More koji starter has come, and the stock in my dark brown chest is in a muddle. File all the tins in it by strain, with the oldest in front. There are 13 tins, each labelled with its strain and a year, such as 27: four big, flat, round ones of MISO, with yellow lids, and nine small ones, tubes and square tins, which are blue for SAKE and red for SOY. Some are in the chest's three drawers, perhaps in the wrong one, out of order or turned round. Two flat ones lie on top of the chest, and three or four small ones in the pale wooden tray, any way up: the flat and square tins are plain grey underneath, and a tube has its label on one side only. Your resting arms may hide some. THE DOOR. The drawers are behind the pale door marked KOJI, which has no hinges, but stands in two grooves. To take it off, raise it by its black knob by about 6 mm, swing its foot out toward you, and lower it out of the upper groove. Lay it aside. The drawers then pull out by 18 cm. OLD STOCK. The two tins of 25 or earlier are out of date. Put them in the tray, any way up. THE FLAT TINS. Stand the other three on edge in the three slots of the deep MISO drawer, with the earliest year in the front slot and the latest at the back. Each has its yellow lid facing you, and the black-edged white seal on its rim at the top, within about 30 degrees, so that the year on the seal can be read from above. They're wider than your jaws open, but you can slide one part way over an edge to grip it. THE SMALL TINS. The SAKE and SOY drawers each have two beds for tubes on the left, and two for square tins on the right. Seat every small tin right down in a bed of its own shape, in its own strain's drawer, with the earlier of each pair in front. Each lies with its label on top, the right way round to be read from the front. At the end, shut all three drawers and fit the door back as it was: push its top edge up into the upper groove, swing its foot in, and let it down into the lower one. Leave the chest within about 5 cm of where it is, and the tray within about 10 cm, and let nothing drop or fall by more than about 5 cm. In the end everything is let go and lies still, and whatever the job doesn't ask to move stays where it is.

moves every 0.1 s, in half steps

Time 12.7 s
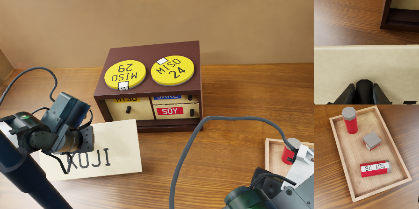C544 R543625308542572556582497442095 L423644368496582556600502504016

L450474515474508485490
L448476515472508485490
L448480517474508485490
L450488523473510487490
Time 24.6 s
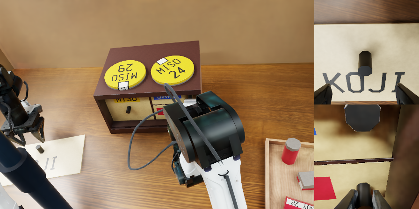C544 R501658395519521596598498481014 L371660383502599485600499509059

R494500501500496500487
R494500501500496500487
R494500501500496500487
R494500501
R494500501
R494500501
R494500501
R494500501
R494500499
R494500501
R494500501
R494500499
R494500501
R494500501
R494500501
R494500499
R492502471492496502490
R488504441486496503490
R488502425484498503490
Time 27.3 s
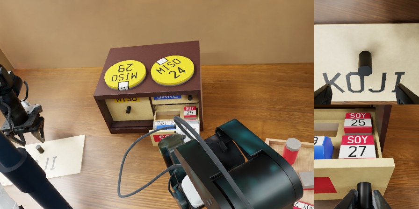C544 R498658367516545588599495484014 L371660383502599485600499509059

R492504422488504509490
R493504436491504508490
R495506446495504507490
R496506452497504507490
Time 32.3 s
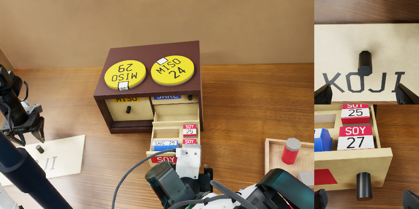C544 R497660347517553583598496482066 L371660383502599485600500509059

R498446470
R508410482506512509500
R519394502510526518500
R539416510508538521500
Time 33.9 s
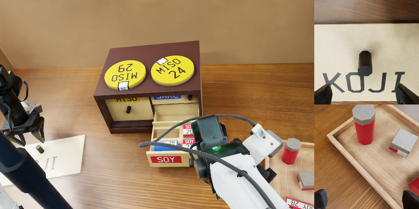C544 R539648337563569536549501413066 L371660383502599485600500509059

R569506506497546517500
R569508506496546517500
R570510503497546517500
R565512507499544515500
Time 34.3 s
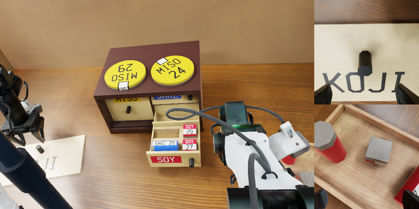C544 R551651336565574515524498403066 L371660383502599485600500509059

R557512506499538515500
R547510508501532512500
R531504510502522510500
R525508511504516507500
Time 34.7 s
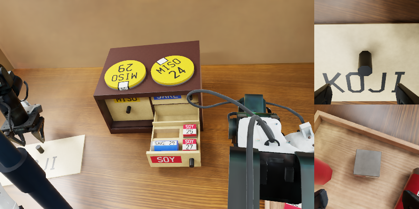C544 R558653336564577504509497400066 L371660383502599485600500509059

R521510512503512505500
R521512510501510506500
R521510514503508505500
R522506516505508505500
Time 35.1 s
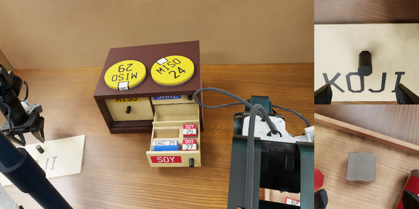C544 R560656334563578499504496400066 L371660383502599485600500509059

R520506516505508503500
R520508516505508503500
R518506517505508503500
R515500515505506503500
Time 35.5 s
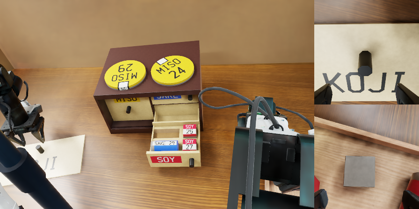C544 R561658334562578497501495400066 L371660383502599485600500509059

R512496516505504503500
R510494518507502503500
R510496518505502503500
R510496516505502503500
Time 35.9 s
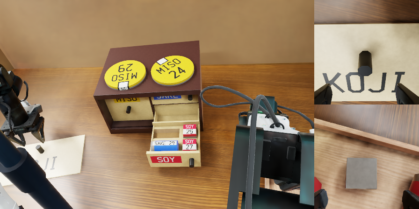C544 R562658335562579497500496400066 L371660383502599485600500509059

R507498513
R504498507
R503500503
hold
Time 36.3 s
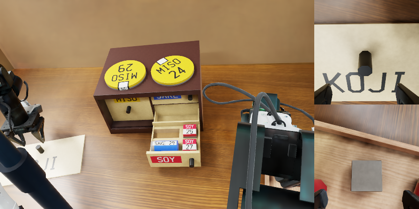C544 R563657336561579498499498400066 L371660383502599485600500509059

hold
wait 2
R506516501
R512530499500500498500
R511536494
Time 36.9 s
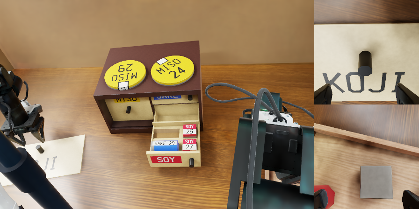C544 R565658339562578501499502400066 L371660383502599485600500509059

R504540481492500502500
R499542474488500502500
R499540474489500504500
R495532477491500504500
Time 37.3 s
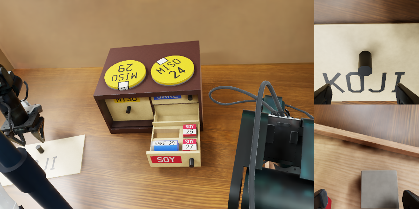C544 R567662339562578500498501400066 L371660383502599485600500509059

R495530477492500502500
R495530477492498502500
R497534474490498502500
R497534474491498504500
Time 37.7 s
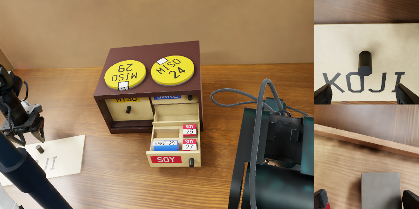C544 R568664340563578501498502400066 L371660383502599485600500509059

R494534473491500504500
R490532471489500506500
R487534470489500506500
R487532470489500506500
R487532470489500506500
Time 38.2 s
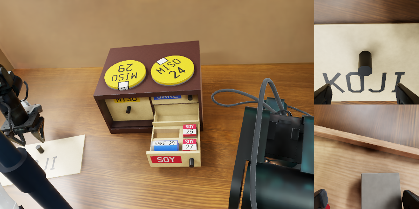C544 R568664340564577501499502400066 L371660383502599485600500509059

R486532470489500506500
R486532472490500508500
R491514486495500503500
R496504493
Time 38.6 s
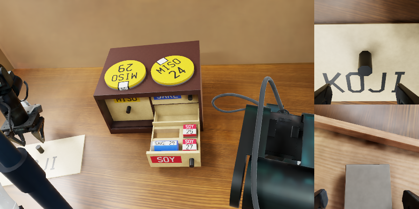C544 R567668337561579498499498400066 L371660383502599485600500509059

R499500494
R499500496
hold
hold
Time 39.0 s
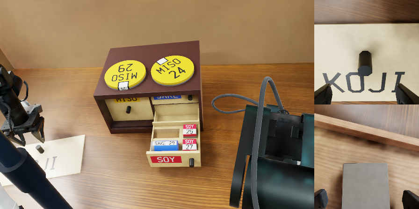C544 R567668337561579497499498400066 L371660383502599485600500509059

R500498498500500500460
R500498498500500500460
R500496500502500500460
R500496502502500500464
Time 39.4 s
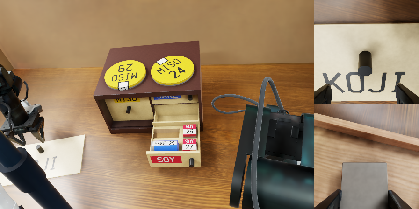C544 R567668336561579497499497400037 L371660383502599485600500509059

R500496500502500500464
R500496500502500500464
hold
hold
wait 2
